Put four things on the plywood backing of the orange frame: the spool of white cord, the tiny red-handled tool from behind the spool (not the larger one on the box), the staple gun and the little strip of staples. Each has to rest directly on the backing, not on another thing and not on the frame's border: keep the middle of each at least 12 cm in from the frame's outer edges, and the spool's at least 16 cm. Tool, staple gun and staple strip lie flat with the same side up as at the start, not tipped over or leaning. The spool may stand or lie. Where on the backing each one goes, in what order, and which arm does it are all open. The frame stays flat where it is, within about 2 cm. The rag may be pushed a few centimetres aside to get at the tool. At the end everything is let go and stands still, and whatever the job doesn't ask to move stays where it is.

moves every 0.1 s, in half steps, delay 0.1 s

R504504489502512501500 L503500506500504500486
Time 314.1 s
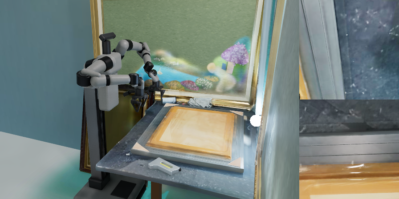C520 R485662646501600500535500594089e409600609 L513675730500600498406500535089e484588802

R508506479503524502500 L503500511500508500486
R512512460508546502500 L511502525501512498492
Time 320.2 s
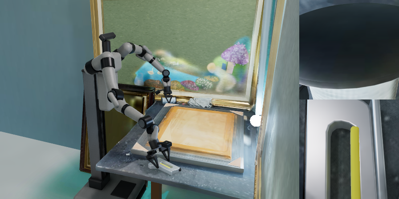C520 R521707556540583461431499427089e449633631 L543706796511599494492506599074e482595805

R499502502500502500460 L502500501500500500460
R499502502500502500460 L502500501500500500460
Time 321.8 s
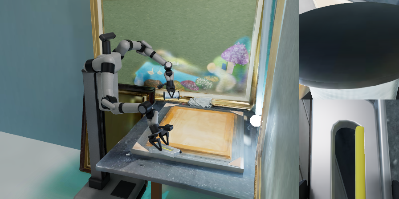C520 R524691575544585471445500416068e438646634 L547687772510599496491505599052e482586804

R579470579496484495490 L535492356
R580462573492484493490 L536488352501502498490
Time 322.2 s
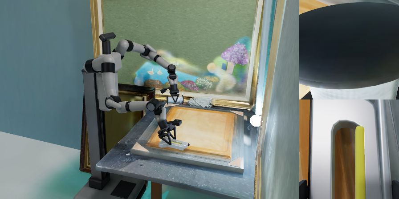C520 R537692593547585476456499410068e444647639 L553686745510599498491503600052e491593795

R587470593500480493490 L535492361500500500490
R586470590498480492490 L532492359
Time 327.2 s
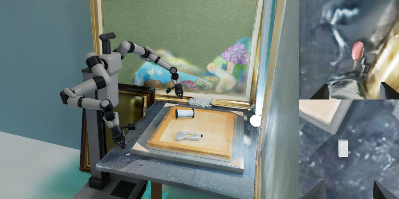C520 R464696585533594505518499402039e377634629 L570694790531594511507486599041e490596798

R502500504 L505496503
L503498502
hold
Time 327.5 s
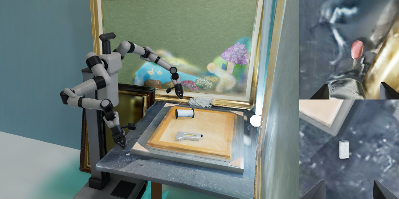C520 R464696585533594506518499402039e377634628 L571694790531594511507486599041e490596798

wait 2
R507514504498500508500 L504516505501504498500
R516528509496500519500 L508532510501506498500
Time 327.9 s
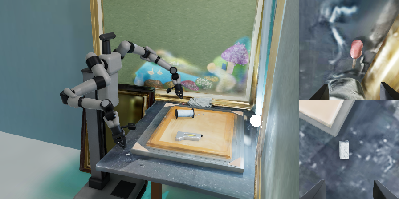C520 R464697586532594506517500402039e378634628 L571694791532594512507485599041e490597798

R524534507493498524500 L506550513500506500500
R531526499490498522500 L508560502499508502500
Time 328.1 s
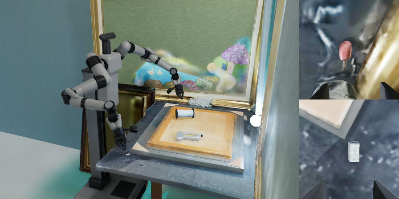C520 R465702588524597506518502402039e381632625 L572697794533593512508484598041e491599797

R525522494493500512500 L508552498499506502500
R517518491 L506542494
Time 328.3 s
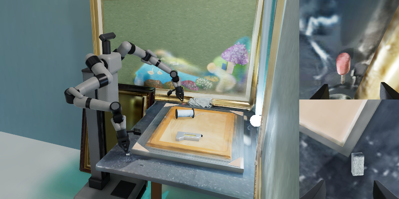C520 R467706590516599505519502402039e387629620 L574703795533594512511483598041e492604795

R513516486e512510500 L508532491
R509524496 L510530494
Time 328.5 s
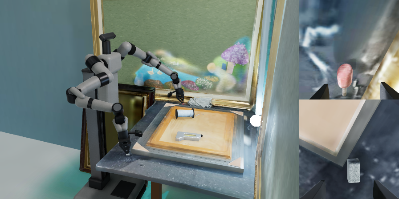C520 R468707589516599503518500402039e389629619 L574706795533594512511484598041e493606793

R507520495 L506524494
R507512492 L502522492
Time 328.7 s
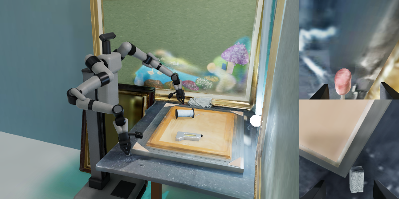C520 R468710589516599504518501402039e390631619 L576708795533594512511484598041e494609791

R508506491 L501516494
R505504491 L499512497
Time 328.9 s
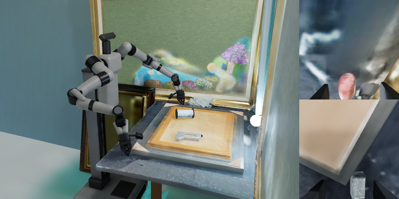C520 R469711589516599504518501402039e390631619 L576709795533594511511484598041e495610790

R504502493 L497510498
R502500492 L497506501
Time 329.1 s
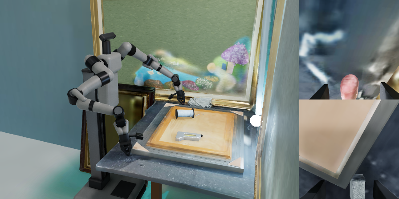C520 R469711589516599504518501402039e391631619 L576710794533594511512485598041e495611789

R502500492 L497506501
R501500494 L497506501
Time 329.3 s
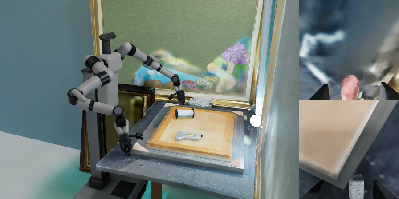C520 R469711589516599504518501402039e391631619 L576710794533594511512485598041e495611789

R501500494 L497504501
R500500496 L497504501
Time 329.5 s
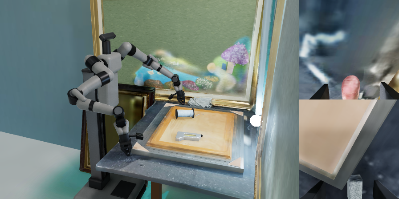C520 R469711589516599504518500402039e391631619 L576710794533594511512485598041e496611789

L497502501
hold
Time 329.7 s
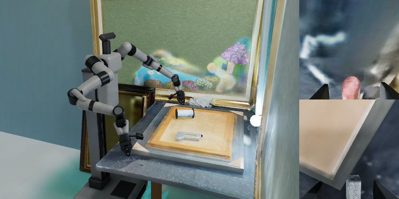C520 R469711589517599503518500402039e391631619 L576710794533594511512485598041e496611789

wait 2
R501500498500500500495 L498502499499500502495
R500500500500500500495 L498502499499500502495
R500500500500500500491 L499500502500500500491
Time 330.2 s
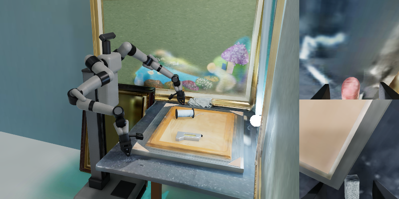C520 R469711588517599503518500402036e391631619 L576711795533594511512485598038e496611789

R500500500500500500491 L501498498498500499491
R500500500500500500491 L502498497498500499491
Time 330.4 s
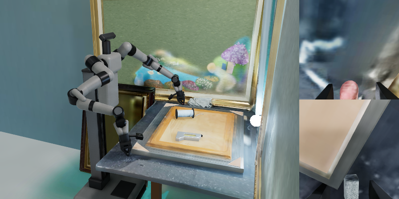C520 R469711588517599503518500402029e391631619 L576711795533594511511485598031e496611789

R500500500500500500491 L501498498500500500491
R500500500500500500491 L502498497500500500491
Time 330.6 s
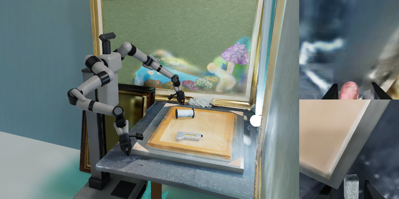C520 R469711588517599503518500402022e391631619 L576711795533594511511485598024e496611789

R500500500500500500491 L504498498498500499491
R500500500500500500492 L503498499498500499491
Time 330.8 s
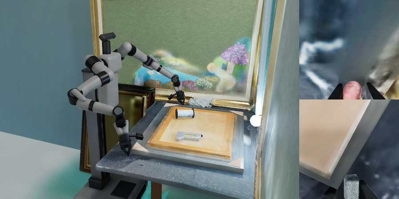C520 R469711588517599503518500402015e391631619 L576711795533594511511485598017e496611789

R500500500500500500494 L501498498500500500492
R499500502500500500495 L501498498500500500493
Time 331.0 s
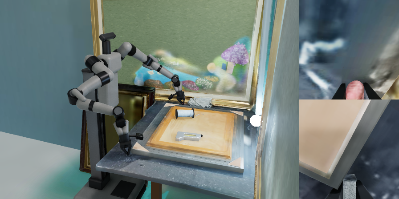C520 R469711588517599503518500402010e391631619 L576711795533594511511485598013e496611789

R500500500500500500495 L500498500500500500495
R500500500500500500495 L500498500500500500495
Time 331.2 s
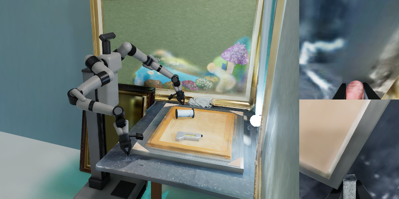C520 R469711588517599503518500402010e391631619 L576711795533594511511485598013e496611789

R498484499500500500506 L498486499500500500505
R497472501 L494472499
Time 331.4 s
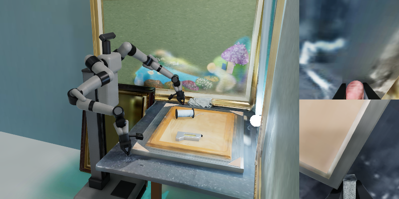C520 R469711588517598502518499402010e390631619 L575711794532594509511486598013e495611790

R493446500 L493444500
R488436509 L493424505
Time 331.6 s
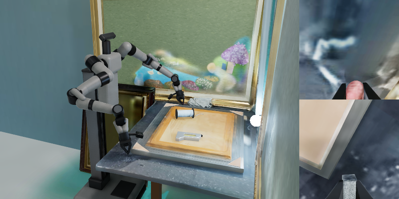C520 R470707586518598501517497402010e389630619 L574708793532594509512487598013e494608791

R503428515502498504500 L489410491
R520430530505494503500 L485408478
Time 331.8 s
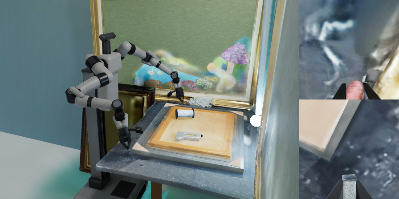C520 R470697586518598500517496402010e388628619 L573699792532594509511486598013e492601795

R555456544505490503500 L485438443497502498500
R585474541500488500500 L487466419496502500500
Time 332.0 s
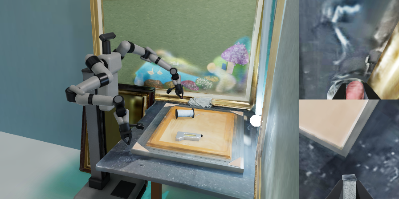C520 R472694590516599502520499402010e390626617 L571693788533594509512487598013e490596797

R598486546501488498500 L485490403495502501500
R608472533499490495500 L484498393493504500500
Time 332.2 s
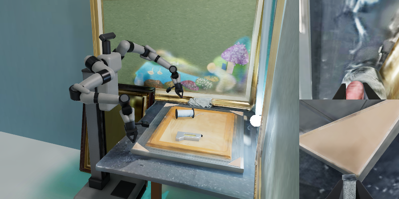C520 R479695596514599505525502403010e397622614 L570691781532594508511488599013e490594798

R616466528495490493500 L490494390491504499500
R615470533497490494500 L489494392493504500500
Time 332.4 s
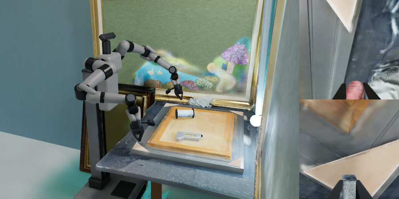C520 R488694600514599505528501404010e406621613 L568691771532595505512491599013e490594797

R610478541500488496500 L489494392493504500500
R607482546501488498500 L487496388493506500500
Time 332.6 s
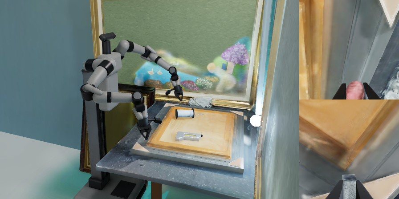C520 R501693604515599504533499406010e417622614 L566691758531595502513494599013e492595795

R606482548502488497500 L486496392493504500500
R606484548502488497500 L486496392493504500500
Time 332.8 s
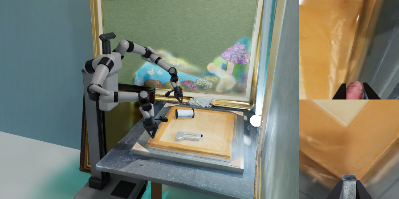C520 R511692608515599505536499407010e425622616 L565691748531595499514496599013e493596793

R590494544503490499500 L488504405496504500500
R579502544503490499500 L490510418496504500500
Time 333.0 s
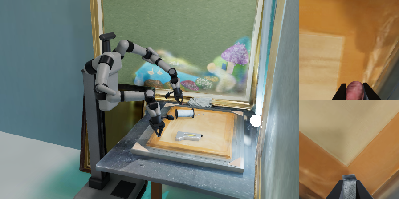C520 R518692611515599505539499408010e432622618 L565691741531595497515498599013e495597791

R552516530501494498500 L490522446
R529528522 L492532470
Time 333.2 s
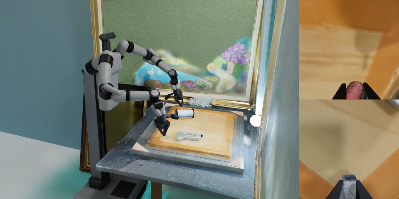C520 R525692614516599505541498409010e438623620 L564691733531595495516500599013e496599788

R510530511 L493534489
R500530504 L497528501
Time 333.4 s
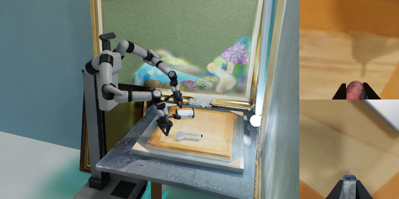C520 R528694616516598506542499409010e441624622 L563694730530595494517501599013e497601787

R498522503 L501520503
R497516501 L501516503
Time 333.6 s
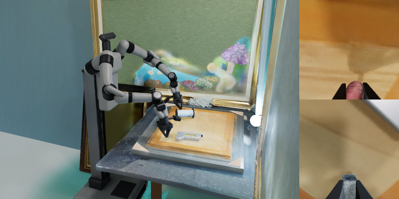C520 R528697616516599506542499409010e441625623 L563696730530595495516500599013e497603786

R498512499 L500512500
R498510499 L501508498
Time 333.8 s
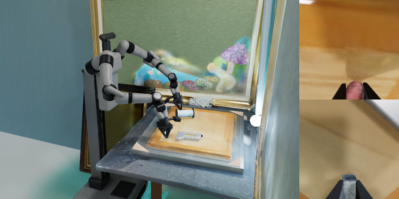C520 R528698616516599506542499409010e441626623 L563697731530595495516500599013e497603786

R499508502 L501506498
R497504501 L500504500
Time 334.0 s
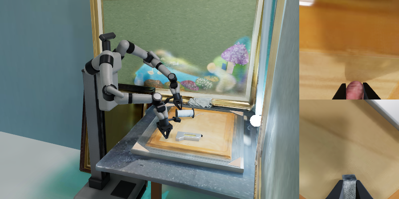C520 R528699616516599506542499409010e441626623 L563698730530595496516499599013e497604786

hold
R498504499
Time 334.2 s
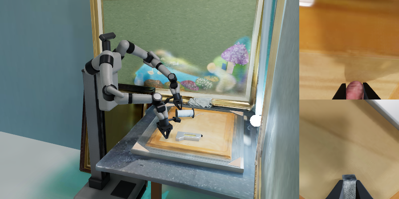C520 R527699616516599506542499409010e441626623 L563698730530595495516499599013e497604786

hold
hold
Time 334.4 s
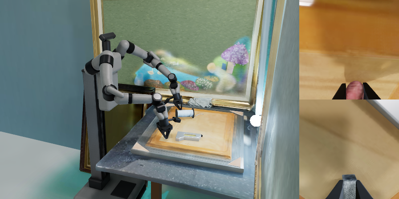C520 R527699616516599506542499409010e441626623 L563698730531595495516499599013e497604786

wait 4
R500500500500498500522 L500502500498500499515
R500500500502498501522 L500502500498500499515
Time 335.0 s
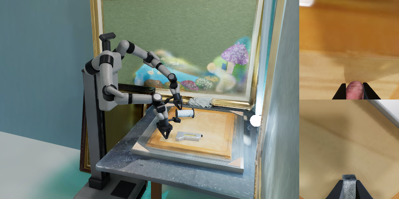C520 R527699616516599506542499409013e441626623 L563698730531595495516500599015e497604786

R498498499502500501515 L499500502500500500511
hold
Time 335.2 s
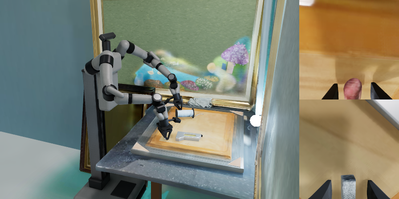C520 R527700615516599506542499409030e441626623 L563698730531595495516500599027e497604786

hold
hold
